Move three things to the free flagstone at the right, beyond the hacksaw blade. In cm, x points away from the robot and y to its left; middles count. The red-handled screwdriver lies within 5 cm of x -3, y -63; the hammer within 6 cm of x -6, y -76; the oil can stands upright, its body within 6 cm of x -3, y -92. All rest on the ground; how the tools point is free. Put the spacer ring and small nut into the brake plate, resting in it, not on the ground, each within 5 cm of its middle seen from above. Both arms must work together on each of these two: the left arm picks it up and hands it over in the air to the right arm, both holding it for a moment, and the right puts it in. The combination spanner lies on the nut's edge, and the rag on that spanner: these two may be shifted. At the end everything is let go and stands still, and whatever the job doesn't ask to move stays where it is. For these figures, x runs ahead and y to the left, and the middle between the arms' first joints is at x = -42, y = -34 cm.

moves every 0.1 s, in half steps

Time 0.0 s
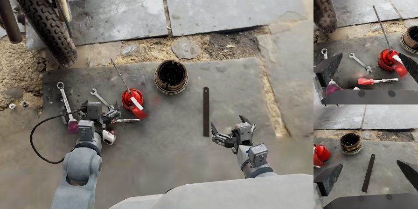C575 R558742307478557580597502525102e601668166 L451748324503561579600501496102e437688175

R482506502498496498500 L470504499494494497500
R463510504496492498500 L440508495489490495500
R467508504498494500500 L443500501493490495500
R467510504498494498500 L441502501493490495500
R459514503496492496500e517522528 L434508496491488495500e466492512
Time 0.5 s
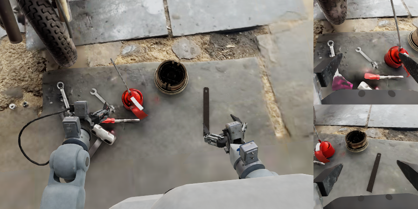C575 R550744307475559577595501531102e601672169 L440750323501567574600495504102e436688177

R453512507496492498500e518526534 L422506497490486497500e456490515
R451514506496490498500 L424508497488488497500
R451514506496490498500 L424510499489486495500
R453514507496490496500 L423510501491486495500
R453514507496490496500 L423512501490486497500e453488525
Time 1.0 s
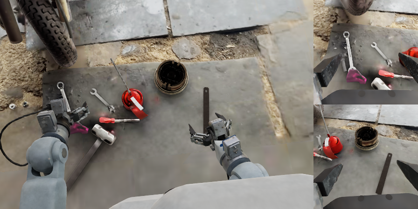C575 R538748308470563572592500539102e603678177 L421752322496575567598490517102e429687181

R451514508496490498500 L423514501488484497500e428476528
R451512508498490498500 L425516501488486499500
R449512506498490498500e506526537 L429520502488486497500
R447516504496490500500e505526541 L427522502488484497500e446478532
R453514507498490498500 L425522501490484499500
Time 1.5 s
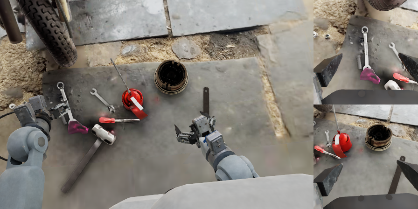C575 R526751309465565567589499547102e602684185 L405756322491581558595489530102e415682188

R453514507498490498500 L429526504490486499500
R451516504496488498500 L429528504488484497500e457482539
R451514504496488500500 L427524506490484499500e459482540
R449514506498490500500 L431528506490484499500
R449516506498488498500 L433534506490484499500
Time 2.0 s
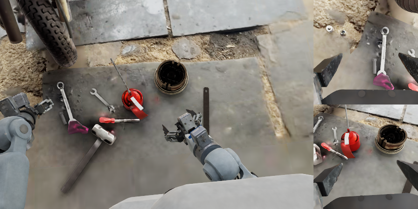C575 R515755311461568562584499554102e599690192 L388763322485586549589490544102e407680197

R449516504496488500500e500522550 L433532508490484499500e475490545
R451516508498488500500e502522553 L433532506490482499500e470486549
R454520513500488498500 L427532508490482501500
R457522509498490498500 L433534506490484499500
R453520509498488500500 L435534508492484499500e482492552
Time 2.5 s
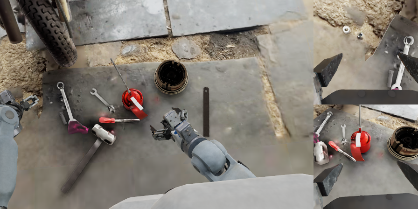C575 R501760313455569556577500563102e597696204 L370772325480590538581493559102e403679210

R452520511498488500500e494518554 L437536509492482499500e479486556
R458520511498490498500e498516554 L433530504492484503500
R477514509500494498500 L457518503494490501500
R483512508500494498500 L468516502496492500500
R481514508 L470518502496490500500e482480534
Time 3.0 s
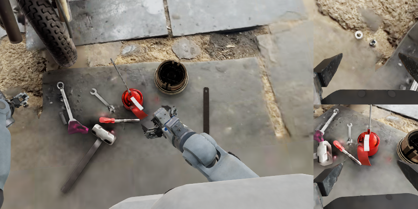C575 R494763314452570552573500568102e596699213 L359778326476592532575496566102e401678220

R479512506498494500500 L470516502496490502500e476474533
R482510502e508504533 L468510500496496504500
R487508505e512502534 L478510501496496502500
R491506507502496498500 L480508500
R491506505 L488508503498496500500e486482518
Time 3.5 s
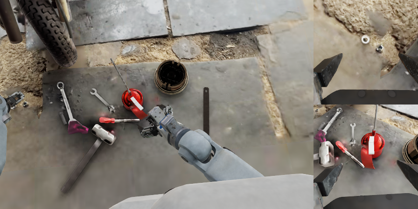C575 R489766316450571550570500571102e596700220 L353781326474593528570498571102e399675226

R493506505 L488508501e484478520
R492506503500498500500 L478504499498496504500
R490504503500496502500e507500525 L484504500
R494504501e510498521 L494504503
R502502504 Le493490507
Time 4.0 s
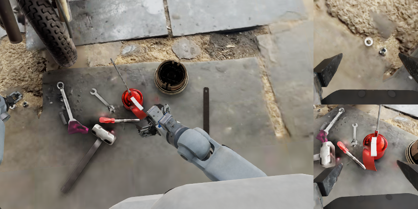C575 R487767316448570548569501572102e597700223 L351783326473593526568499573102e397673229

R502502502 Le491490505
L496498500
R504500502 L496496500
R504500502 L498496500
L498498500
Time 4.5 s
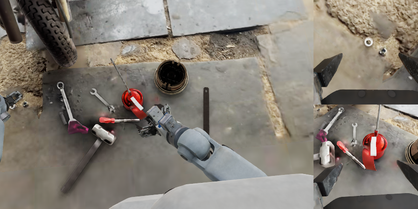C575 R488767316448570549569501572102e597700223 L350782326473593526569500573102e396672230

hold
hold
R486520516500502498466 L491524507500500500460
R474538533500504498466 L482548512502500502460
R468548536500502500473 L483556510500498502460
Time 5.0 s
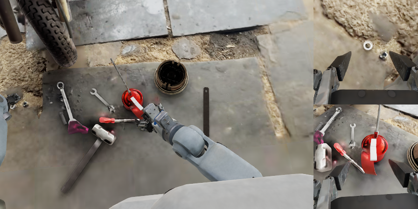C575 R485770319449570550570500571076e593701225 L349787329472592527569499572072e398673233

R472550535498502500490e470508549 L485550506498498500475
R477544525498500498494e480504548 L483536508500498500484
R481534524 L485530504500498502493
R484528514500500500495 L490524501498498502495e510496535
R487522511 L494520503e508494533
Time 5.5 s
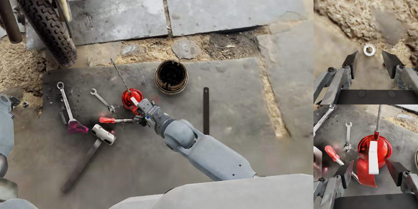C575 R479780327450570550571500571062e587703235 L346797330472592527568499573045e403675244

R489518507e498498532 L492514503
R487514507e504496537 L496512502
R495508505500498498460 L498506502500500500460
R500504500498500498460 L500502502500500500460
R500502498498500500460 L500502500500500500470
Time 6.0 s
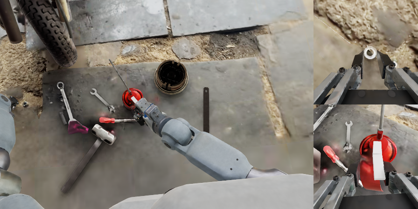C575 R477782328450571550571501571036e586703240 L345798331472592526568500573024e405675248

R502502500500500500465 L502502502500500500478
R500500500500500500465 L502500502500500500478
R500500500500500500465 L502500502500500500478
R505482495 L506480499
R507462491 L509460495
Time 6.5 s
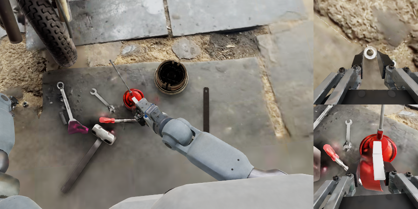C575 R478782327450572549570500571036e587703239 L345797330471592526568500574024e404675247

R506430487 L511432493
R502404484 L517416494
R497430492e530492501 L516444502
R494468499e517494512 L513482508e485484488
R496490502 L506502499e494492499
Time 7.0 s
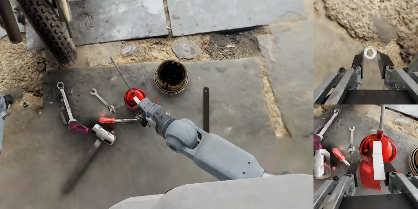C575 R481770324450572549571500571036e593701238 L348785329472592526568500573024e396670235

R494490503 L496496500
R494490503 L496494502
R494490503 L496496502
R494492503
R496494502
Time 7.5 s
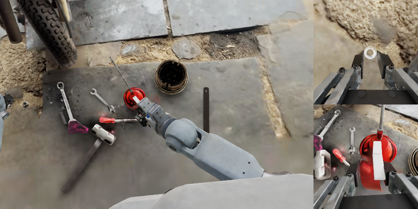C575 R480769324450571549571500571036e594701238 L347784329472592527568500573024e395669234

R498496502
hold
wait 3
R523482497 L521486494501504494490
R547464491 L543474491499506488490
R547466493 L539476492499506490490
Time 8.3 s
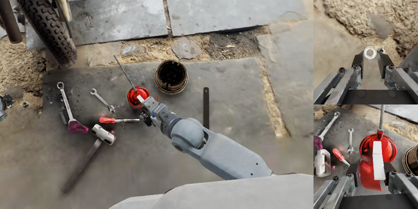C575 R484765324450571550571500571036e598700237 L350781328476593526569497572024e393667232

R547470491e554478500 L547478495501506488490
R555468490498502500490e562472501 L554474490500506486490e473462477
R569468496500504498490 L555468490500506486490e470454478
R536476498 L535480496501506492490
R543490497500504500490 L539482494501506490490
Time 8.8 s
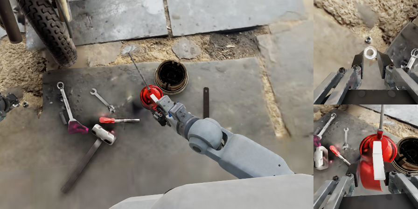C575 R497758322451571550572501569036e611694235 L362774326488595528571488569024e388659227

R563496497498508500490e552468502 L552478484500506486490
R580498501498510498490e564460503 L556468488500508486490
R546496501 L537482494501506492490e482466496
R540496501500504498490 L537482494501504492490e482462498
R561502499498508500490 L548476487499506488490
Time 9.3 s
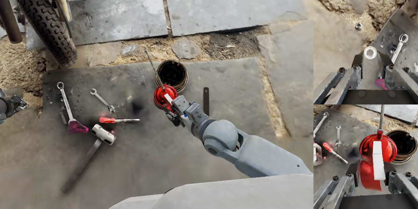C575 R509756322454572552576501565036e620688235 L371769323498596528573482566024e384652224

R582506504498512498490e553458496 L557468493502508484490
R550502502498508498490e537468510 L539482492501506490490
R544500499498504498490 L539484492501504492490
R556498501500506500490 L554480490500506486490e488468497
R578504503498510496490 L559474491502508484490e486462496
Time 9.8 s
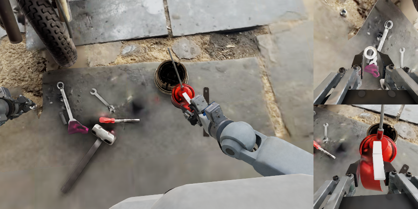C575 R528757323460573555581501558036e631679233 L384762321512595529573472562024e381645221

R547504497498506498490 L535484494501504492490
R546500499500506500490e530468501 L541486493501504492490
R564502501500508500490e538456500 L555480492502506486490
R582506504498510496490 L562478489502508484490
R548504500498506498490 L539488492501504490490
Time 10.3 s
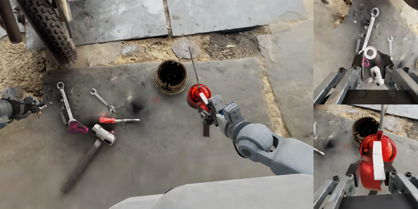C575 R542758324464574557585501552036e639670232 L395757320523593530573463558024e380640220

R548502500500506498490 L541490493501504490490
R562500501500508498490 L555486492502506486490e496480502
R580504501498510496490 L566482490502508484490e496478504
R548502502498506498490 L539490492501504492490
R548502502500506500490 L541490495501504490490
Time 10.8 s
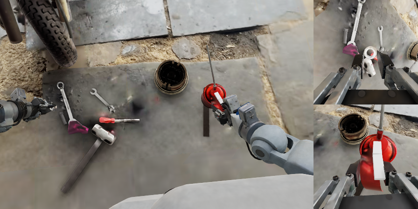C575 R555757324468574559589501546036e644662230 L406754318533589530571455555024e379637219

R562504501500508500490 L555488494502506486490
R581508499498510498490 L565488492502506484490
R549506498 L543494493501504490490
R549504498500504498490 L543496491501504490490
R563504499500508500490 L557494493502506486490
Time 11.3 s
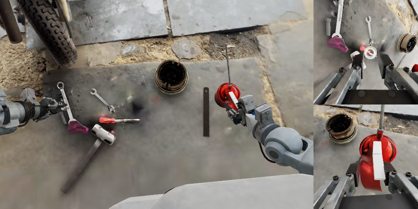C575 R569757325473574562592501539036e649654229 L418751318544585531568447551024e379637219

R580506501498510498490 L568494490502506484490
R550506500 L545498493501504490490e499496508
R548504500500504498490 L547498491501504490490e499496508
R563504499500508500490 L555494496504504486490
R583508500498510498490 L567492496504506484490
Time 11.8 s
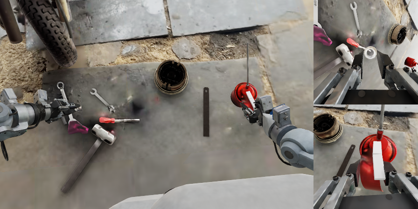C575 R582758325477574564594501533036e652646228 L430750317553579531564439547024e379637220

R550506500 L545500493501504490490
R548504500500504498490e505480493 L547498491501504490490
R563502499502508500490e507472493 L557496493504506486490
R585506500500510498490 L572496490504506484490
R553506498 L545500491501504490490
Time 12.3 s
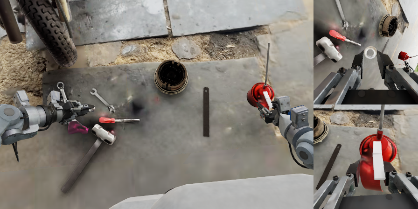C575 R599758326483573566597500525036e654638228 L443748315563572531558431543024e380641221

R550504502500504498490 L545498493501504490490
R562502501500508500490 L559496493502504486490e502506514
R584504502500510498490 L570496490504506484490e504510517
R552504500 L545496495503504490490
R550504500500504498490 L545494497503504490490
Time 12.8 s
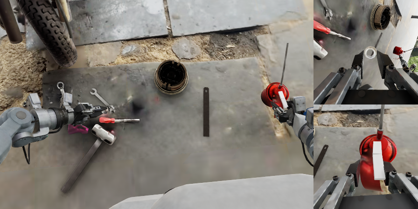C575 R612759326487573567598500519036e655632230 L455747314570564530553424539024e381643223

R562502501502506500490 L557492497504504486490
R584504504502508498490 L569494494504504484490
R554504500 L543500491501504490490
R552510500500506498490 L545498491501504490490
R562514503502508500490 L557494495504504486490e506512519
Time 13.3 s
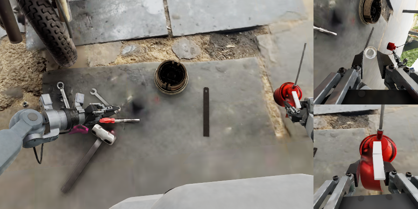C575 R626760327491571569599501512036e656630231 L468745313578555529545418535024e382648225

R580518503500508500490 L569494492504504484490e508518521
R552512502 L541500495503504492490
R546524503502504498490e494530479 L541496497503504490490
R546542503 L557494497506502487490
R559552499500506498490 L567494492504504484490
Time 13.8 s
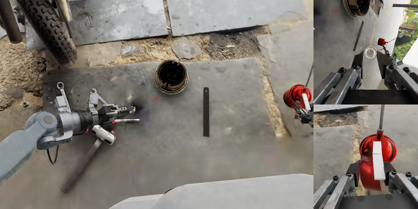C575 R637766327493571570600501508036e655636227 L479744313584546529538413530024e384652228

R552546504 L570496488504506482490e516528522
R536544506 L573494492506504483490e517530524
R526540503 L561498493504504486490
R524532503 L563494493504504484490
R518526502 L563494495506502485490
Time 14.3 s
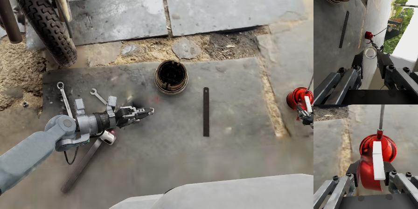C575 R644777328495570571600500506036e651648224 L496742311591532528526407525024e388659232

R514522500 L561498491504502486490
R510514499 L535502492501502492490e510512519
R510508499 L529500495501502494490e508506521
R508506501 L530498499503502494490
R506506499 L534494500503502492490
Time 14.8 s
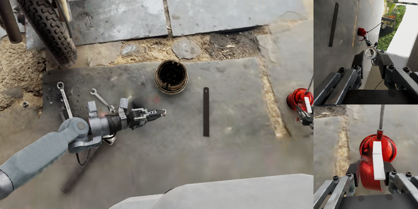C575 R646780328496570571600500506036e649652224 L507741310594523526518404522024e392664236

R504506498 L527498497503500494490
R506506499 L520500498503500494490
R506504499 L519500494e506504517
R506502499 L517500496500500496490e506500519
R504504498 L518498498
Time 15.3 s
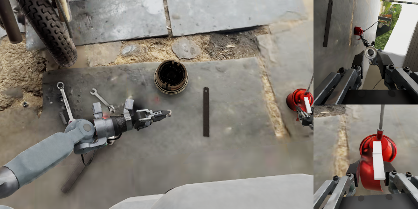C575 R646781328496570571600500506036e649653224 L511741309594519527514403520024e394666239

R504504498 L520498500500502496490
R504502498 L514498500
R504502498 L506498501
R504502498
R504502496 L504498498
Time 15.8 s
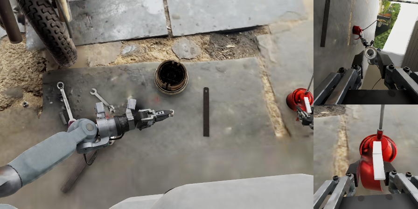C575 R646781328496570571600500506036e649653224 L513740309595518526513403520024e395667240

R504502496 L504498498
R504502496
R502502496
R502502498
hold
R502502498
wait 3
R502500498500500500525
R502500498500500500525
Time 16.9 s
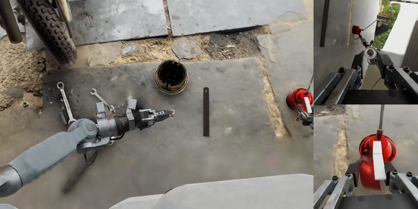C575 R647782328496571571600500506045e649653224 L513740309595518526513403520024e395667240

R500500500500500500521
R494500501500500502507
R496500502
R496498502
R498498502
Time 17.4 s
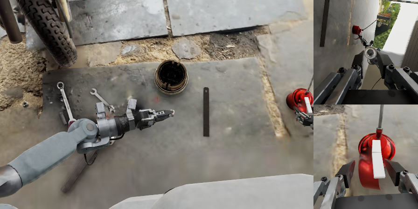C575 R647782327495571570600500506059e649651224 L513740309595518526513403520024e395667240

hold
R498466484
R498434464
R482418450496492500500
R454420442494486503500
R437444456491480507500
